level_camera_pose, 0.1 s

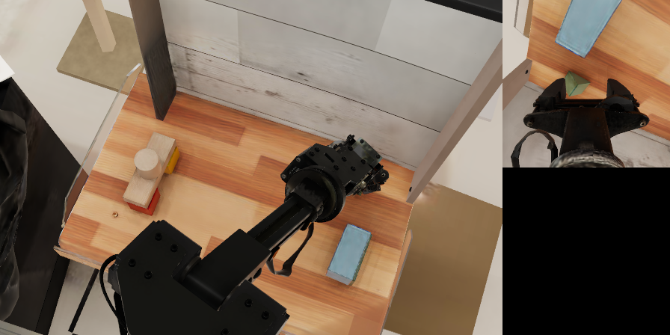R 104 739 260, 9 97 24, -99 11 -9, 56. Camera 782, 0 93 36, 100 0 0
R526685315509597524401511491056

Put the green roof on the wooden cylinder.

R527684316508597523404514475056
